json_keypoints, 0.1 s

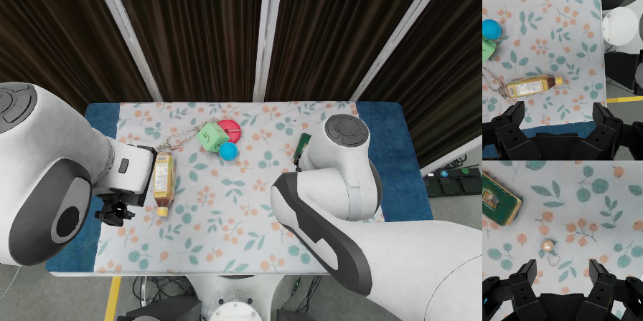R 451 -126 148, 1 1 -100, -92 -38 -1, 65. L 337 248 322, 4 -1 -100, -100 1 -4, 85. Camera 216 10 858, 38 6 -92, 13 -99 -1
{"right": {"points": [450.0, -126.6, 268.1, 490.5, -109.6, 148.6, 412.0, -142.2, 147.6]}, "left": {"points": [333.1, 249.1, 442.0, 284.9, 248.4, 320.3, 389.8, 247.1, 324.0]}}

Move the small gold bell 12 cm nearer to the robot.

{"right": {"points": [479.9, -105.5, 196.8, 515.3, -84.7, 76.6, 443.0, -125.3, 76.9]}}
